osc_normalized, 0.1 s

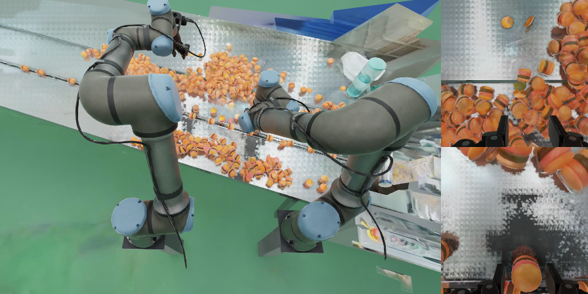R 478 -153 16, 0 0 -100, -31 -95 0, 45. L 751 221 183, 29 -9 -95, -30 -95 0, 43. Camera -163 15 999, 47 0 -88, 2 -100 1

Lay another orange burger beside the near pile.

[0.000, 0.000, 0.000, 0.000, 0.000, 0.000, 0.90, 0.000, 0.000, 0.000, 0.000, 0.000, 0.000, 0.00]
